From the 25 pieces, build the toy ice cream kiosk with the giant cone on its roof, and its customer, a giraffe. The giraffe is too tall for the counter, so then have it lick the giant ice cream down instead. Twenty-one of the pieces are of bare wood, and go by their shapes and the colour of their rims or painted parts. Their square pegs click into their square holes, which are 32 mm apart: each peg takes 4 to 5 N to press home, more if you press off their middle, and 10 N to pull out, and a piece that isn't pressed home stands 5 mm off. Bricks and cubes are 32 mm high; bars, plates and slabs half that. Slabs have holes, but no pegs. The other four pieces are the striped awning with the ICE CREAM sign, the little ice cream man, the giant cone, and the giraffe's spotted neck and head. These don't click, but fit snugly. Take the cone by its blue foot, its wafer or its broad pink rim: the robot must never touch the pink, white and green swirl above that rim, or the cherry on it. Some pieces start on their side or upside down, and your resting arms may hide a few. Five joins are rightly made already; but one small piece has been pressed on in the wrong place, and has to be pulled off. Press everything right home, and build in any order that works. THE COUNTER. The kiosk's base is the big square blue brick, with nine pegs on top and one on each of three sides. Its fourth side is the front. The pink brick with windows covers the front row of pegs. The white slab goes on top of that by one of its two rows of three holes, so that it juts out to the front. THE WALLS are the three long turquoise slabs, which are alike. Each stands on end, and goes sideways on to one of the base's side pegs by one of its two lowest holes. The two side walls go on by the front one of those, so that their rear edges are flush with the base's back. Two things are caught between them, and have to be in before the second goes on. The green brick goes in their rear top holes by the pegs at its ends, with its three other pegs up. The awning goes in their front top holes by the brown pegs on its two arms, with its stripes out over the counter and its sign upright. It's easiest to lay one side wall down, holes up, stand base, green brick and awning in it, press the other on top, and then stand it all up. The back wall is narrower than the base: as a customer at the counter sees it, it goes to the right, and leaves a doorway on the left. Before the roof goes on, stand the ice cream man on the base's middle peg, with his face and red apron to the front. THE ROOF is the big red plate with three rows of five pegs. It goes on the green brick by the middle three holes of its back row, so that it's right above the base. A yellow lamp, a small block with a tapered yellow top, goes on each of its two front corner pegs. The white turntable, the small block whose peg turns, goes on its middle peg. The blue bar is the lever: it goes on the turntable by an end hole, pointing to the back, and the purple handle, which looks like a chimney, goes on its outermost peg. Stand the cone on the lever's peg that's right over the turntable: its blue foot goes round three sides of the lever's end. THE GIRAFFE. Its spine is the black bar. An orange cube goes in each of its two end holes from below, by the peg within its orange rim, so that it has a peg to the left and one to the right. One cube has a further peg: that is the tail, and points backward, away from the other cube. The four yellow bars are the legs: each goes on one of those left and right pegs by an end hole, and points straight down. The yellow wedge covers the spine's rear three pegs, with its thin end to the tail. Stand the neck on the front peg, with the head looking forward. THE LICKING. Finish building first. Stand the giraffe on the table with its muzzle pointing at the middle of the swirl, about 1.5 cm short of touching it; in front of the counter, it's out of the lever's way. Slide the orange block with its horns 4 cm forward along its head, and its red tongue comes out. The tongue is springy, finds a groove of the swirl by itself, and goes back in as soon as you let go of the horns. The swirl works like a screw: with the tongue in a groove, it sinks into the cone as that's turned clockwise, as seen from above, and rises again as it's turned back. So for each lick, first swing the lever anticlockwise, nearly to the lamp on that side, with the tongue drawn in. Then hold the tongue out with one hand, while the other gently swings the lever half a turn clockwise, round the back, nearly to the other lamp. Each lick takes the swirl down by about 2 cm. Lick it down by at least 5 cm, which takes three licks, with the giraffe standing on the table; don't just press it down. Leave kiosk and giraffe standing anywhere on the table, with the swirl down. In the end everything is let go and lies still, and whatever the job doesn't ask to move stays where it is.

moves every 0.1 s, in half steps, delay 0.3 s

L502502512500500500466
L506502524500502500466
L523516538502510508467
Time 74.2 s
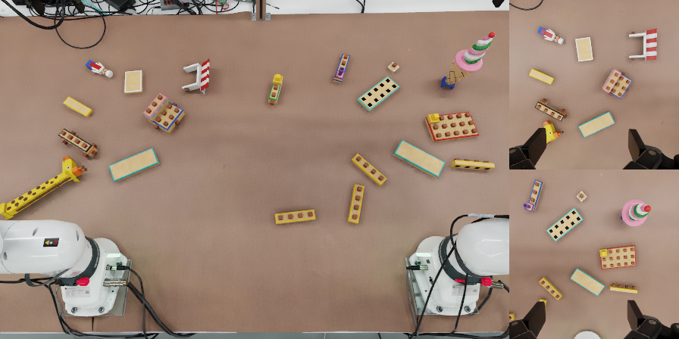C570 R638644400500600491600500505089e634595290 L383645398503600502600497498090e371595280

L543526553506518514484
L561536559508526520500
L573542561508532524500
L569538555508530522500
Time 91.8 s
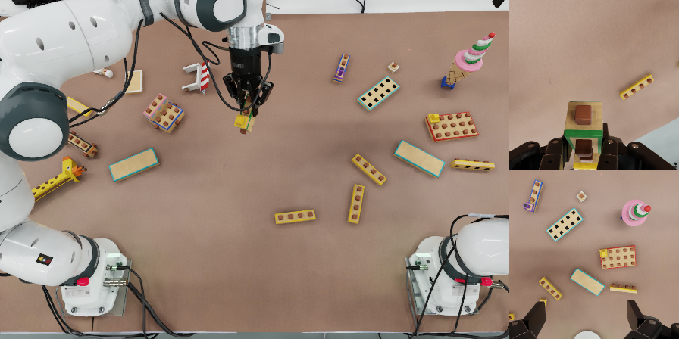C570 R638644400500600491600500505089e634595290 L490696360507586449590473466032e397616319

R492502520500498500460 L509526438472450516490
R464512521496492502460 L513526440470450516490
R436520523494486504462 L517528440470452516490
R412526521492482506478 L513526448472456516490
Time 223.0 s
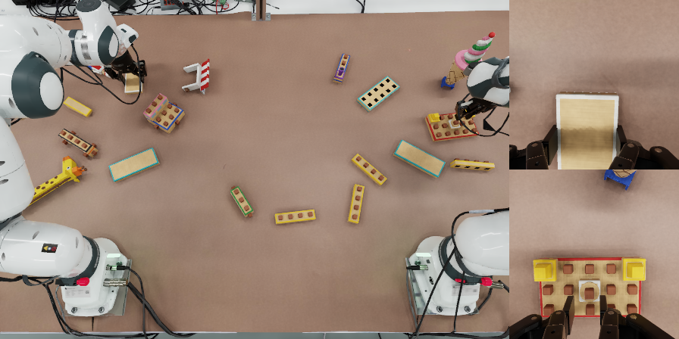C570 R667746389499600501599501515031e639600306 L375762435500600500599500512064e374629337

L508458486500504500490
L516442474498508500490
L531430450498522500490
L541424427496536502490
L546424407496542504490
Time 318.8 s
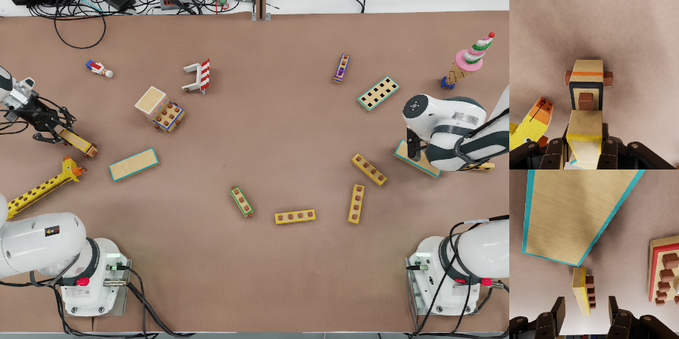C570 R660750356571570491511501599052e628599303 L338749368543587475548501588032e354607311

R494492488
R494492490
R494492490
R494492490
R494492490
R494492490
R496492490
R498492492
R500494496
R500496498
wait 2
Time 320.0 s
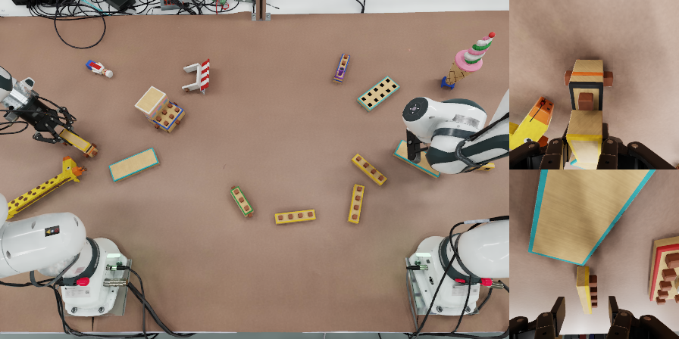C570 R660749354571570493510500600052e629599302 L338749368543587475548501588032e354607311

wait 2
R512512498
R524522496
R536536495
R544546493
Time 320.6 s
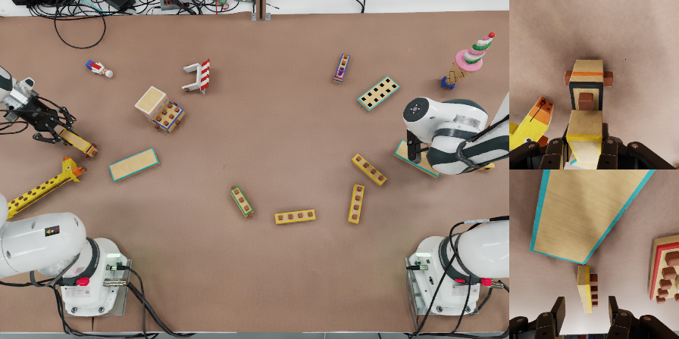C570 R660749355571571493509500600052e629598301 L338749368543587475548501588032e354607311

R538544495
R536546495
R532544499
R530540500
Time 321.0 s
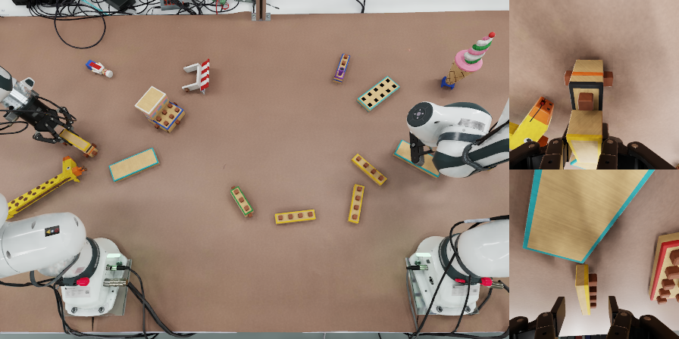C570 R664752354570571496508498600052e630599302 L338749368543587475548501588032e354607311

R528536502
R526534506
R526532508
R526532508
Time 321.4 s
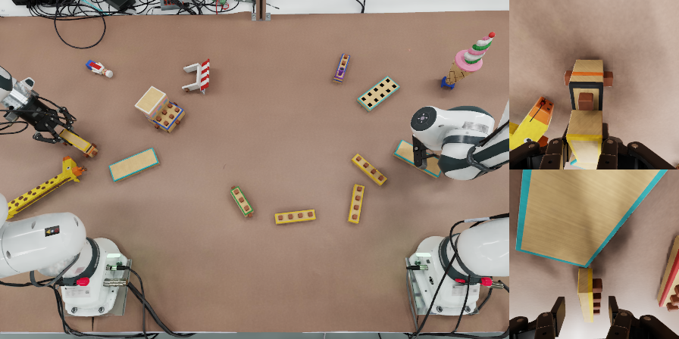C570 R667755352570571495508499600052e630600306 L338749368543587475548501588032e354607311

R526532508
R522530506
R520526506
R518522508
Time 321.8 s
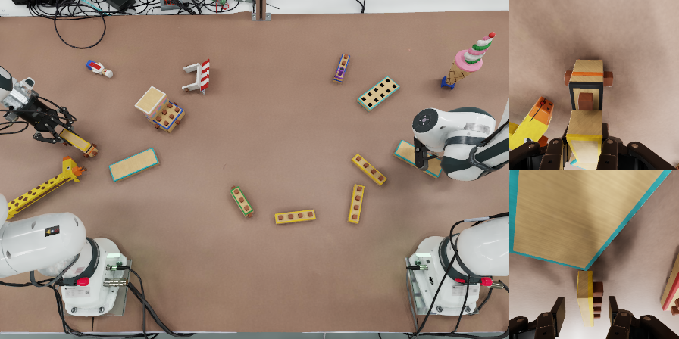C570 R668757352570571495508499600052e631601308 L338749368543587475548501588032e354607311

R516520508
R514518508
R514518508
R514518506
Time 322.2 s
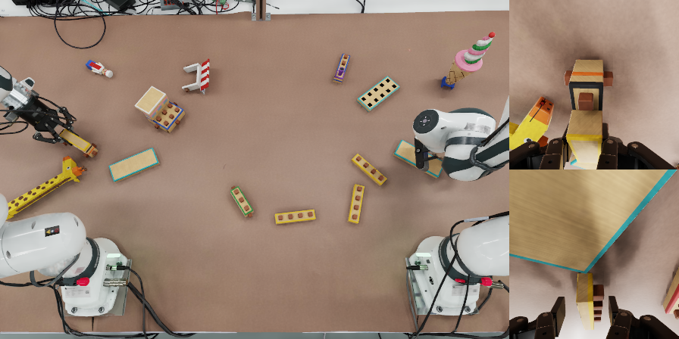C570 R669758352570571495508499600052e631602310 L338749368543587475548501588032e354607311

R514518506
R514518506
R514518506
R514518506
R514518506498502500490
R510516504498500500490
R506510502498500500490
R502504502
hold
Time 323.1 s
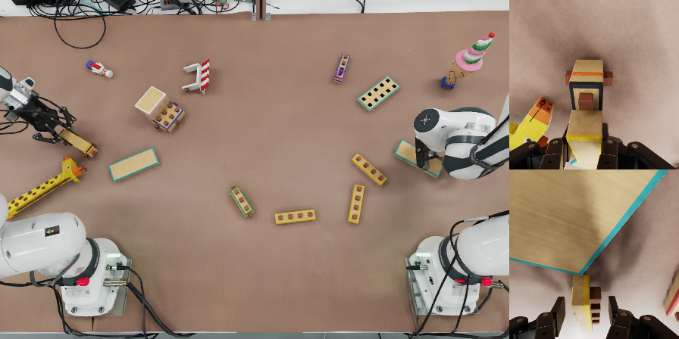C570 R671760353570571494509500600042e631603312 L338749368543587475548501588032e354607311

hold
hold
hold
hold
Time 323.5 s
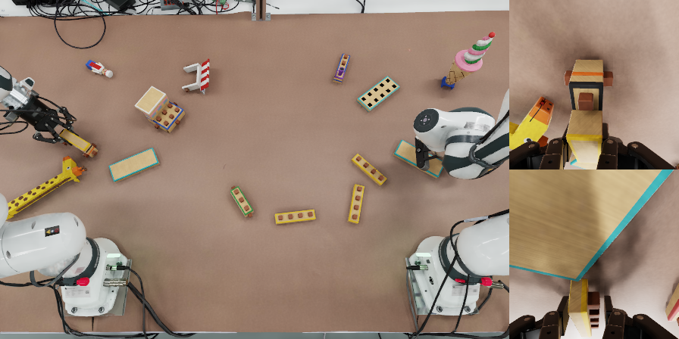C570 R671761353570571493509500600041e631604313 L338749368543587475548501588032e354607311

hold
R498496500500500500460
R498496500500500500460
R498496500500500500460
R498496500500500500474
R498496498500500500474
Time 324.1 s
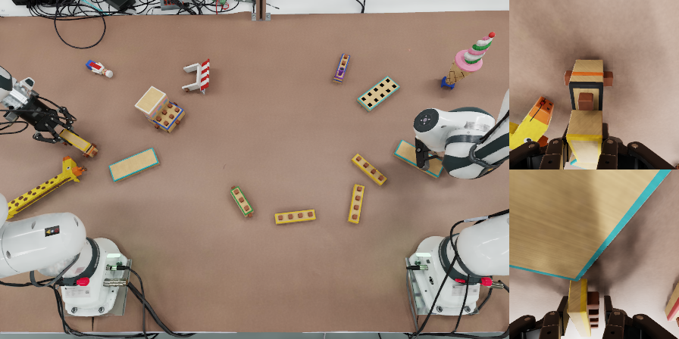C570 R671761353570571493509500600027e631604313 L338749368543587475548501588032e354607311

R498496498500500500474
R498496498
R498496498
R498496498
R498496498
R500484504
R500474510
R498458530502500500490
R493444548504500500490
R483440566514504500490
R473440578526506500490
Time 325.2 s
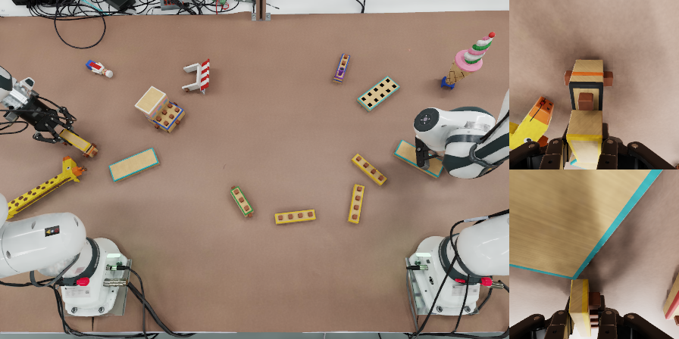C570 R671759355570571494509499600027e631603312 L338749368543587475548501588032e354607311

R473452564524506500490
R463458561528510500490
R455464561530512502490
R447466565532512503490
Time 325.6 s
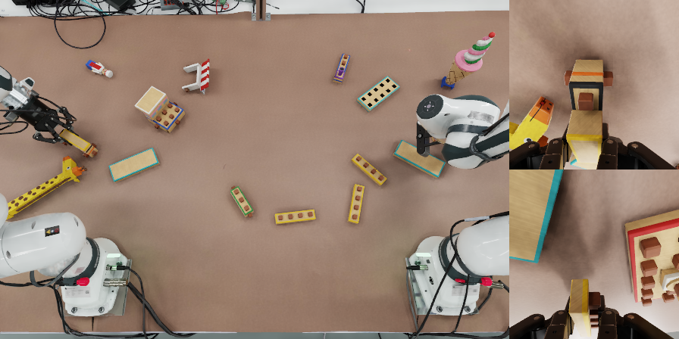C570 R669752366569573500511489599027e631601308 L338749368543587475548501588032e354607311

R439466569532512505490
R433466569532512507490
R433466567532512509490
R429466563532512511490
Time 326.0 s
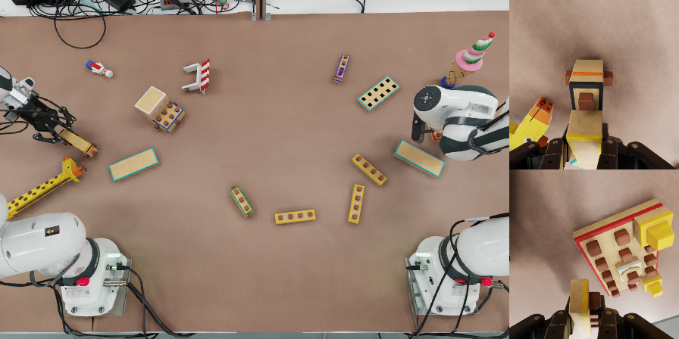C570 R663747376568573508516475595027e630600305 L338749368543587475548501588032e354607311

R425468561532512513490
R425468557532512513490
R421470553532512513490
R417470551532514515490
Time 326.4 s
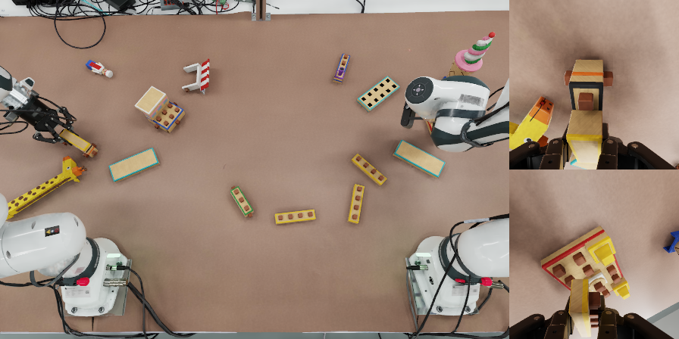C570 R653743386565574517522460589027e629600305 L338749368543587475548501588032e354607311

R419472547530514514490
R417472545530514516490
R415474545530514516490
R419476539528512516490
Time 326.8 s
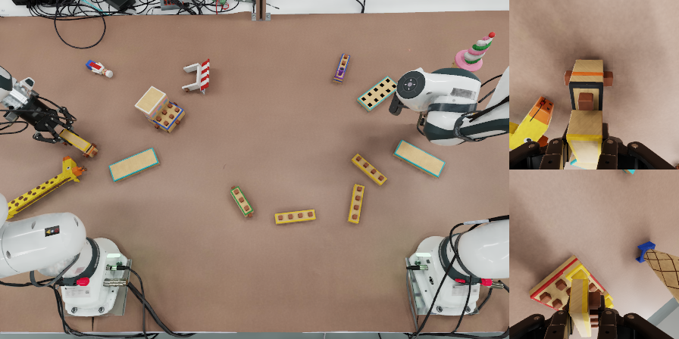C570 R642739395561575526529448580027e627600304 L338749368543587475548501588032e354607311

R413476535530512518490
R409476531530514520490
R420478527528512518490
R416478521528512520490
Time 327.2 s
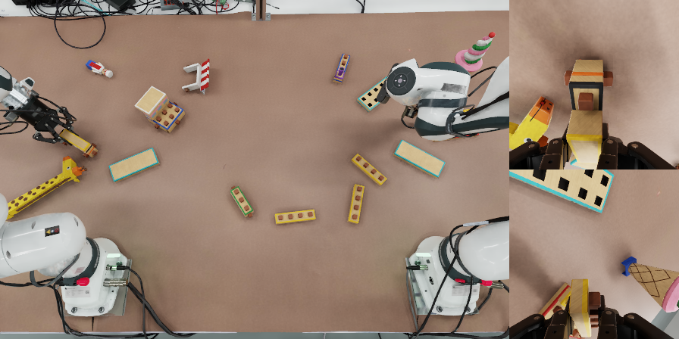C570 R630735401556575534539440570027e625600303 L338749368543587475548501588032e354607311

R412478519530512524490
R426480515526510520490
R422480511528510522490
R418480511530512524490
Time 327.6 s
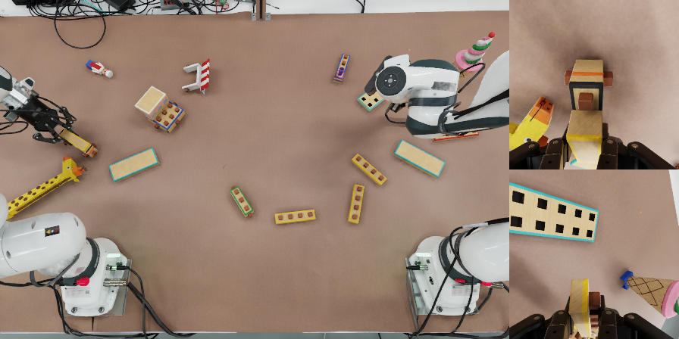C570 R618733404550576541550436558027e624600303 L338749368543587475548501588032e354607311

R432482507524508520490
R424484507526510524490
R416484509528510528490
R434486507522508522490
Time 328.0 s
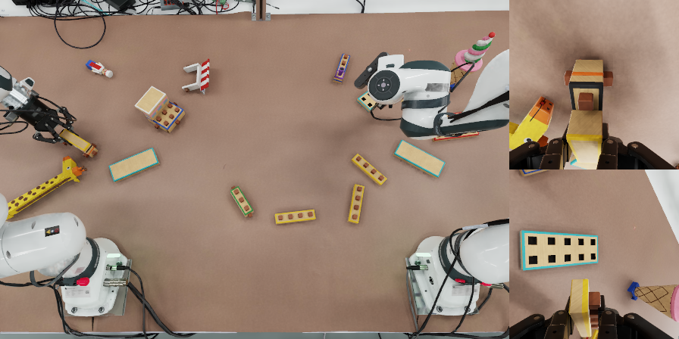C570 R606731405544576548561436546027e622599301 L338749368543587475548501588032e354607311

R428488507522510524490
R420488509524512530490
R408490509527514536490
R402494506527514540490
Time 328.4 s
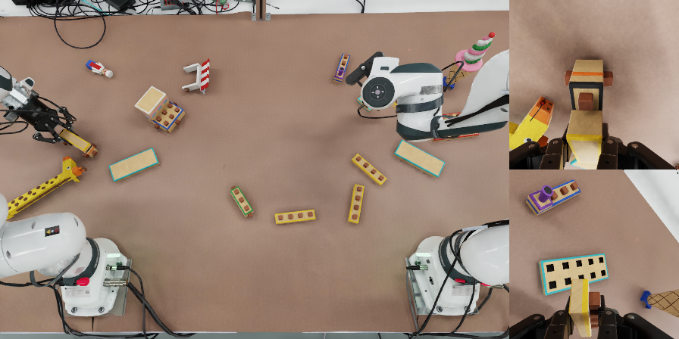C570 R596730406537576554571440536027e621599301 L338749368543587475548501588032e354607311

R402500502525514542490
R404504500521514544490
R408510499519514546490
R410516497517514546490
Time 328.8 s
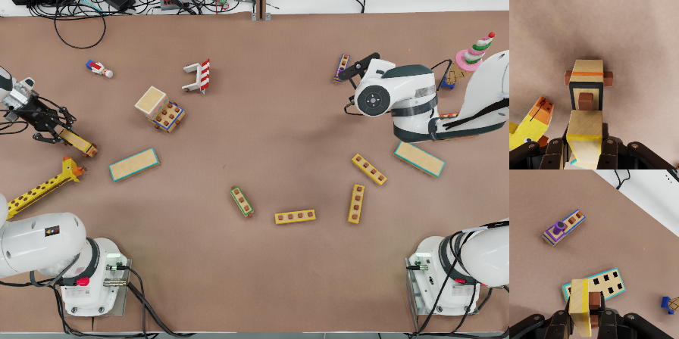C570 R583728406526574562584452523027e620599300 L338749368543587475548501588032e354607311

R412520497513514548490
R414524497511514546490
R436522501507510534490
R444522503506510530490
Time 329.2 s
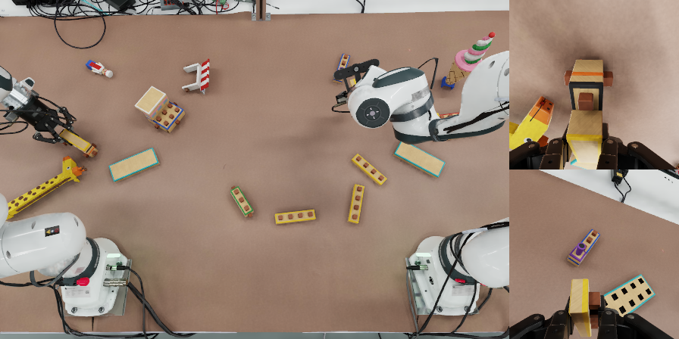C570 R571728404513572568595472512027e619599300 L338749368543587475548501588032e354607311

R448522503504508530490
R458520505502506524490
R462520505502504520490
R464522505502504520490
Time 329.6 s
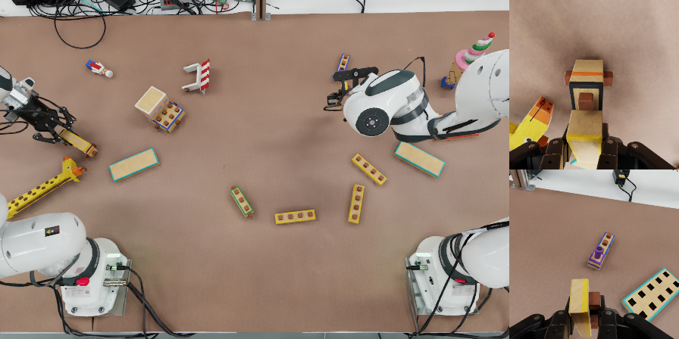C570 R564730403504571570599489506027e618600302 L338749368543587475548501588032e354607311

R464524503502502516490
R468528503500502510490
R470530504
R474526506
